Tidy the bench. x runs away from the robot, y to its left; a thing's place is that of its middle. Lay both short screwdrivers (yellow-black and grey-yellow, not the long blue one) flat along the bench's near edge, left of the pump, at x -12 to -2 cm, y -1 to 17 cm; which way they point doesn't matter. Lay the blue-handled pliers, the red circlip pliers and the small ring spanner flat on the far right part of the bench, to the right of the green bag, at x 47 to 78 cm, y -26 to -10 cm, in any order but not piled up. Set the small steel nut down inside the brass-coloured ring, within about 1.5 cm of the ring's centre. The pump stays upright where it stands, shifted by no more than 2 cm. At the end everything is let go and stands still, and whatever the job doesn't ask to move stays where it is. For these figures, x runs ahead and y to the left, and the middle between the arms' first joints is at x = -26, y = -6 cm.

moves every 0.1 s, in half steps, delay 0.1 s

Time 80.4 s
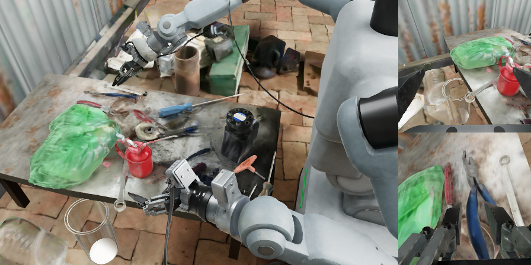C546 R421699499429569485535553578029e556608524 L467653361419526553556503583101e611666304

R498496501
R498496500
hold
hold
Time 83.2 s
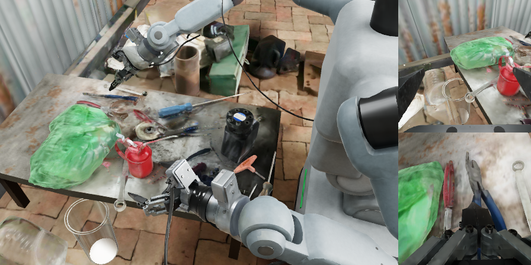C546 R416700495431573499535534587000e547605515 L467653361419526553556503583101e611666304

R492492506506500500500
R494492507
R498496510
R498496510
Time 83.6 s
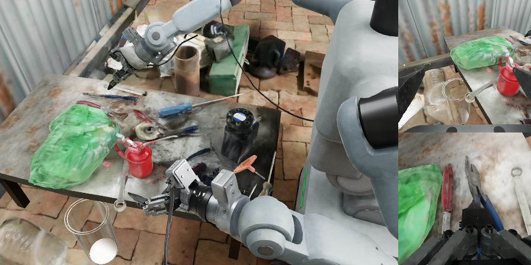C546 R415700495432573502535531588000e545604514 L467653361419526553556503583101e611666304

R498496508
R498496508
R498496508
R499496506
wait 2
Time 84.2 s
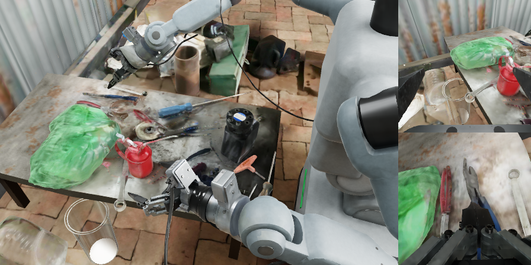C546 R415700496432573502535531588000e546604514 L467653361419526553556503583101e611666304

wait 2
R529500507506498500514
R558498514513494499509
R552502505509494496508
R554502497509494496510
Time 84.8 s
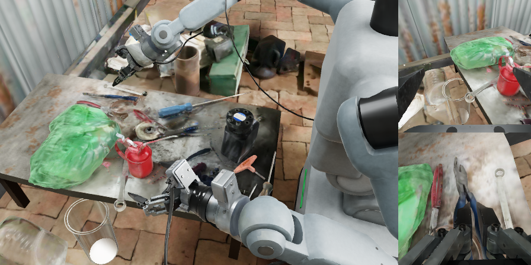C546 R420699499431573505535526590009e549602517 L467653361419526553556503583101e611666304

R564498501513492497510
R566502508511494497508
R564504501509492496512
R560504498509492496511
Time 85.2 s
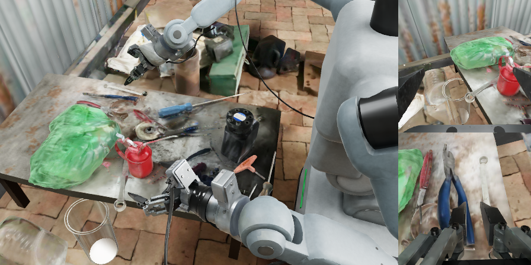C546 R431699502433573509532518593019e555597523 L467653361419526553556503583101e611666304

R557504504509494496508
R544504498507496498500
R532510496504496499500
R522518493
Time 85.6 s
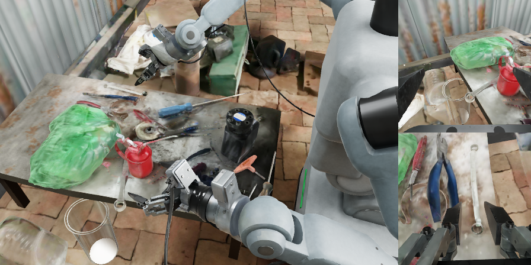C546 R442699503434574511528511595029e561594527 L467653361419526553556503583101e611666304

R520520495
R516518496502498499500
R516516496
R514516495
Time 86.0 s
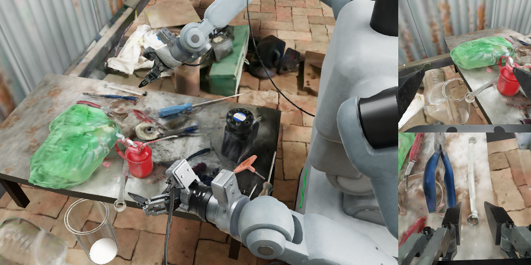C546 R444701503433574512527509596029e562594528 L467653361419526553556503583101e611666304

R516516496
R515516498
R511512497
R505508495
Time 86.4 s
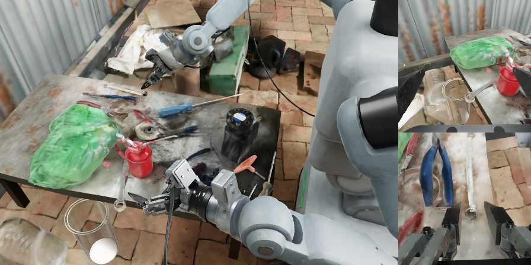C546 R447703503433574512527509596029e563595528 L467653361419526553556503583101e611666304

R503504497
R503504497
R503504495
R503504495
R503504497
hold
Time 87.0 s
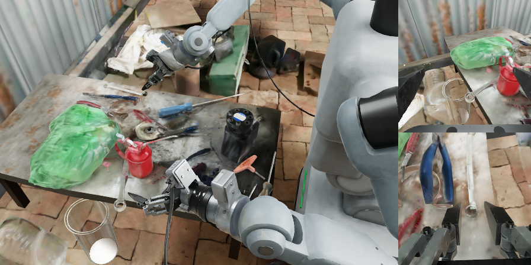C546 R447704503434574512527509596029e562595528 L467653361419526553556503583101e611666304

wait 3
R499516496
R500530494
R500532494
R498522500
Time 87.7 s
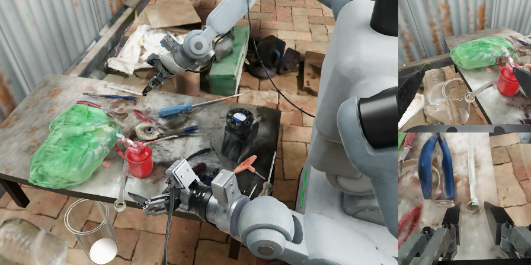C546 R448708502434574512527509596029e561597528 L467653361419526553556503583101e611666304

R498516501
R498512501
R498510501
R498504501502500500472
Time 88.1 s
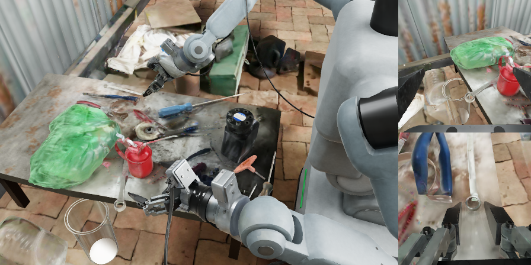C546 R447711502434574512527509596029e560599527 L467653361419526553556503583101e611666304

R498502500502500500472
R498500500500500500481
R500500500500500500483
R500500500500500500483
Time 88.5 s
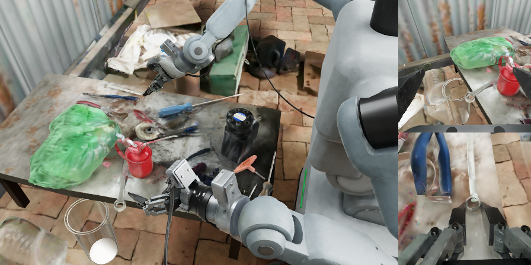C546 R447711502434574512527508596019e560599527 L467653361419526553556503583101e611666304

R500500500500500500483
R500496500
R500490500
R496486501
R490480506
R492484506
R492488506
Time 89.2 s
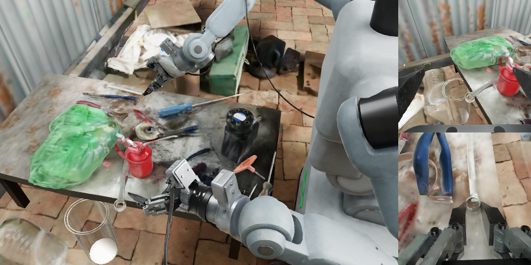C546 R447710502434574512527508596019e560598527 L467653361419526553556503583101e611666304

R495494505
R495494503
R496494501
R496494501
R498494501
R498496501
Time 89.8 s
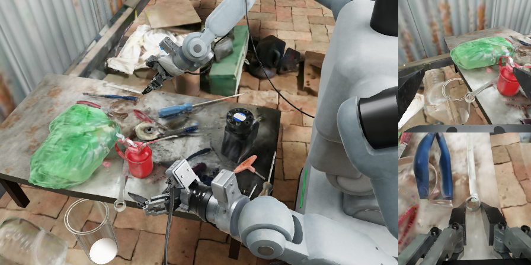C546 R447709502434574512527508596019e560598527 L467653361419526553556503583101e611666304

hold
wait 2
R471500509
R443498521500498500490
R445496521
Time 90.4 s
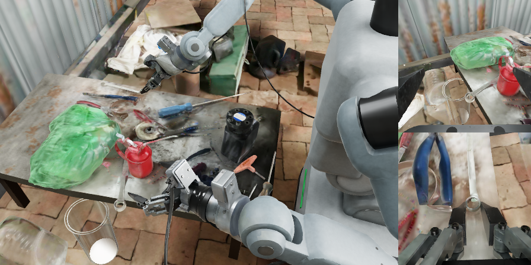C546 R445709503434574512527509596019e559598526 L467653361419526553556503583101e611666304

R446498526
R438504524
R432500524500498500490
R433498531
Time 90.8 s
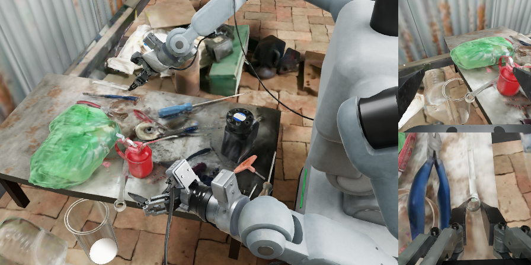C546 R431708507434574511525509596019e553601521 L467653361419526553556503583101e611666304

R432500535
R433500531
R435498531502500500490
R441498531
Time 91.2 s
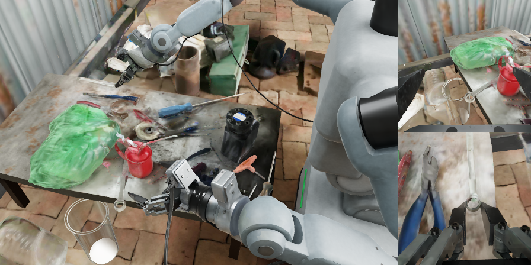C546 R420708511434574510525509597019e546605515 L467653361419526553556503583101e611666304

R448498528
R461500523
R471504518
R476506515502498500490
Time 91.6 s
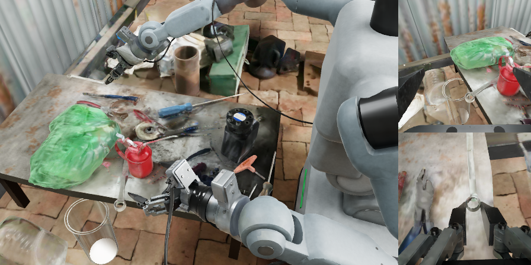C546 R409708515434574510524509597019e540610506 L467653361419526553556503583101e611666304

R479508511
R484508513
R489510510
R492514508
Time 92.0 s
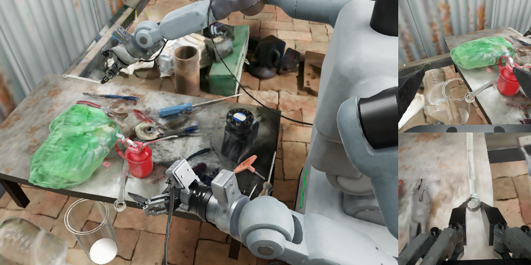C546 R405708516433574509523509597019e537614501 L467653361419526553556503583101e611666304

R492516506
R492516506
R495510505
R499506504500500500514
